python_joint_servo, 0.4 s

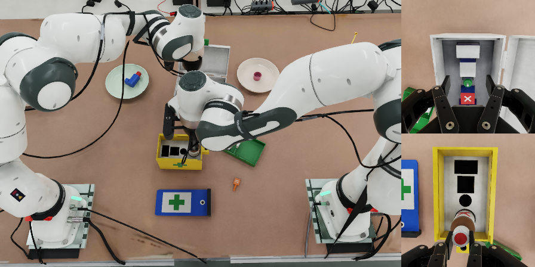R joints 62 13 9 -120 -1 133 -16, 178 20 158, -4 1 -100, 100 -5 -4, 26. L joints -37 31 -12 -95 7 125 -134, 454 24 144, -1 0 -100, 99 -14 -1, 64. Camera -231 7 1070, 44 -1 -90, -3 -100 0
right.servo_j([1.086, 0.232, 0.160, -2.095, -0.023, 2.320, -0.272])
right.gripper.move(0.026)
left.servo_j([-0.647, 0.545, -0.209, -1.660, 0.128, 2.182, -2.342])
left.gripper.move(0.064)

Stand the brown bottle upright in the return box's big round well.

right.servo_j([1.090, 0.268, 0.155, -2.109, -0.037, 2.369, -0.264])
right.gripper.move(0.000)
